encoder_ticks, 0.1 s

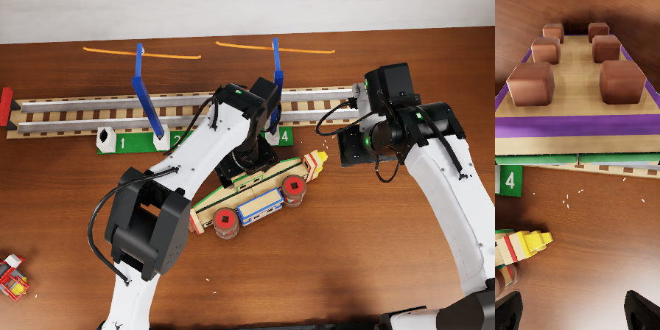R joints 9 89 80 -63 1 2, 342 -204 186, 31 3 -95, 10 -100 0, 68. L joints -33 127 107 -75 6 -57, 335 13 77, -13 -5 -99, 41 -91 -1, 79. Camera 29 22 899, 37 -1 -93, -4 -100 0
2147,3061,2961,1329,2064,2075,68,1674,3494,3268,1196,2118,1395,79

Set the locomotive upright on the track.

2147,3061,2961,1329,2064,2075,68,1674,3477,3253,1202,2114,1395,80
